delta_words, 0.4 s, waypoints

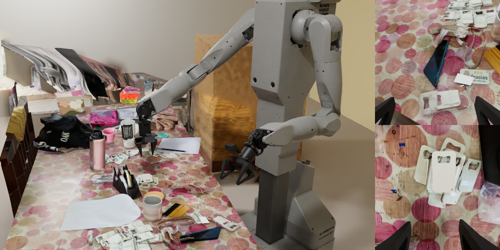R -194 763 1698, 6 99 -16, -95 1 -32, 52. L 165 711 1340, -59 58 -56, -57 19 80, 89. Base. Camera 889, 0 34 94, 100 0 0

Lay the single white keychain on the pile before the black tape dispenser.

R right 1 near 1 open 1 L right 0
